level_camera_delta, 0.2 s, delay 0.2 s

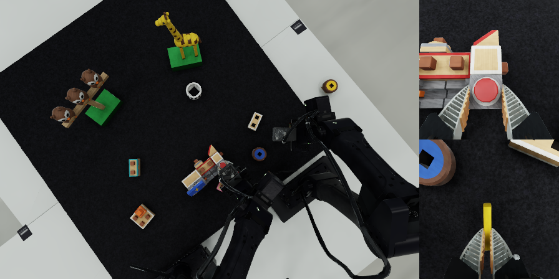R 273 788 50, -27 96 -3, 5 4 100, 7. L 52 753 -54, -43 71 55, 77 -2 64, 31. Camera 833, 0 100 6, 100 0 0

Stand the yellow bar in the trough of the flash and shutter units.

R500500500500500500493 L502496500500500501520
